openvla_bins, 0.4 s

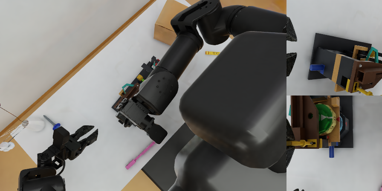R -74 60 788, -21 4 98, -63 76 -16, 8. L -216 151 889, 49 -36 79, 82 50 -28, 21. Camera 1049, 0 -20 -98

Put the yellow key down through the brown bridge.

128 129 133 128 128 128 0 128 128 128 128 128 128 55
